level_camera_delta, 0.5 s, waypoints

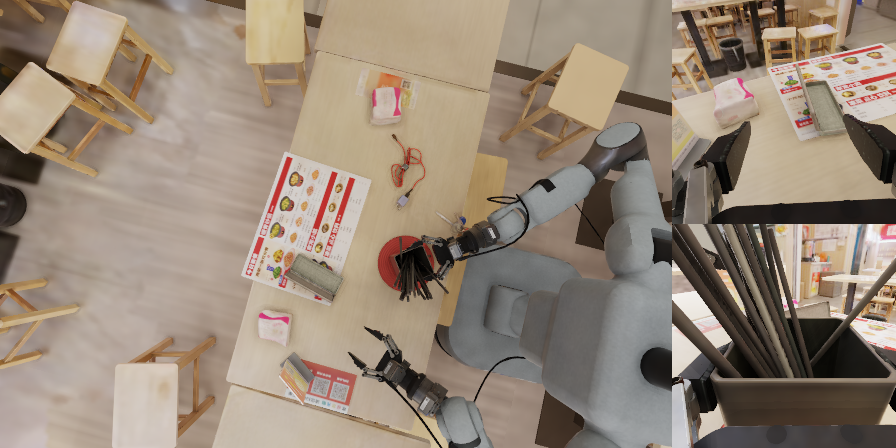R 212 1021 -32, -93 5 -37, -37 0 93, 90. L 58 974 -228, -76 42 50, 55 0 84, 73. Camera 1142, 0 100 9, 100 0 0

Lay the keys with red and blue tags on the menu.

R567499526499500499511 L500500500500500500499
